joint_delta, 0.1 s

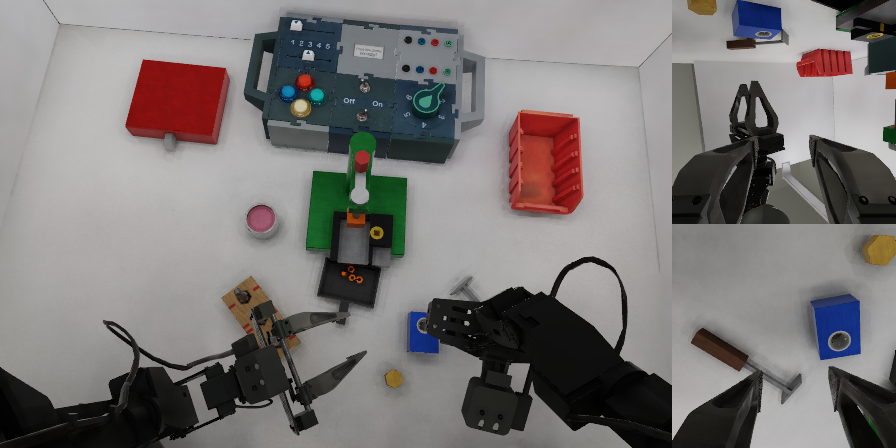R joints 30 -3 50 -2 42 -140, 218 -174 111, 1 0 -100, 14 99 0, 45. L joints -51 16 72 11 -76 3, 196 -6 162, 46 -86 -20, 89 46 5, 45. Camera 154 16 774, 29 1 -96, 9 -100 1

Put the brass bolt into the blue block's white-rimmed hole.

R577526514500467512499 L555442536486531490501
